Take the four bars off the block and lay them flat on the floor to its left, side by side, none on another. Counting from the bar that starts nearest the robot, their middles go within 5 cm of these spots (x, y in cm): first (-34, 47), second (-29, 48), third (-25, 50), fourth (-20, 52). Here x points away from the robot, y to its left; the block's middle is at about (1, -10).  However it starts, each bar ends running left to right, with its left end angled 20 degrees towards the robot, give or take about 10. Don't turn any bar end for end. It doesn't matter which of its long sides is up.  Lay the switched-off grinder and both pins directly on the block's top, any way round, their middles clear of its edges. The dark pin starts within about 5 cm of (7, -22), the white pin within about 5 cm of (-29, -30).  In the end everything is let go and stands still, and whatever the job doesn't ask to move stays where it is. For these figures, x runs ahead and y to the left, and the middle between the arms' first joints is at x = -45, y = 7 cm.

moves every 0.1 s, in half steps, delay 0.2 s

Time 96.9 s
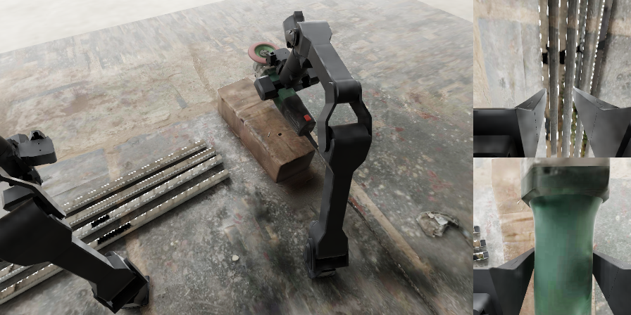C555 R529638403486595529590500544060 L384638321500600500553500415034

R482544506499494502490
R496544505
R499532502
R500524500
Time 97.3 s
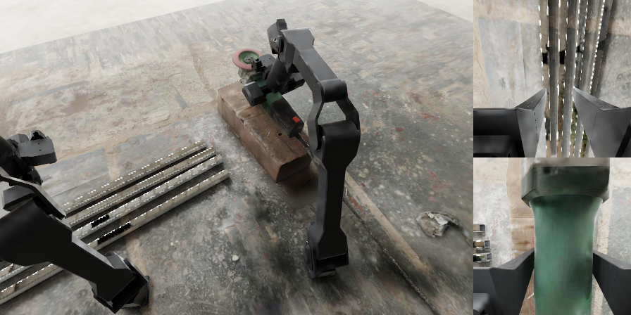C555 R524646404484595527587501550060 L384638321500600500553500415034

R500518500
R498516499
R500510497500500500526
R498508499498500499526
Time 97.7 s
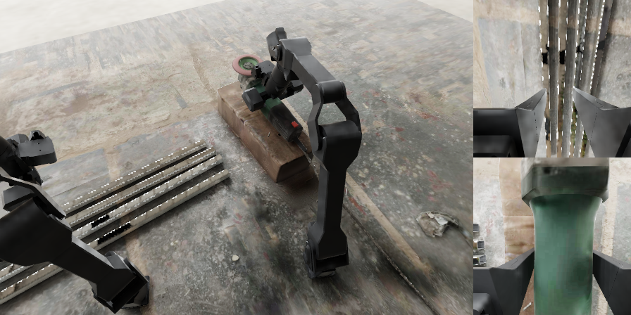C555 R524649404483594528587500550060 L384638321500600500553500415034

R498508499497500500525
R500512497496500499505
R501518496
R501516496
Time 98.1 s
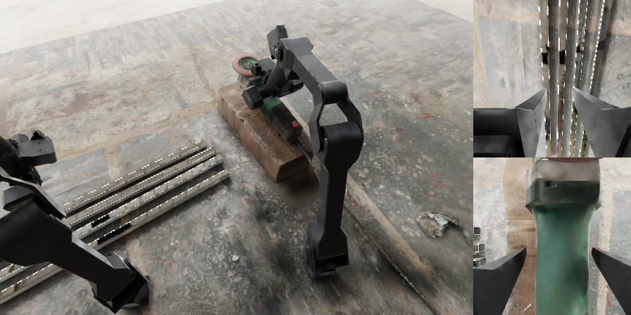C555 R524647405483593531587499550087 L384638321500600500553500415034

R501512496
R500506497
hold
hold
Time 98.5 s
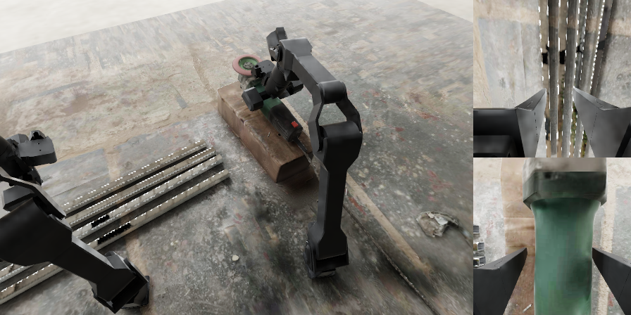C555 R524649405483594529587500550086 L384638321500600500553500415034

hold
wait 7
R502482494
R507464488
R517430473
